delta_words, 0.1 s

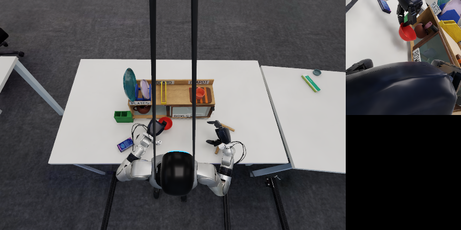R 207 902 370, -90 34 28, -1 -65 76, 94, tips -24 27 117, -28 136 118, -53 46 56. L -62 968 425, 8 86 50, 75 -39 54, 3, tips 4 79 120, 10 98 119, 51 52 62. Camera 1049, 2 89 46, 100 -2 0

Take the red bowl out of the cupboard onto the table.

R right 0 L right 53 down 5 near 15 tipnear 3 cw 25 close 3i500500500
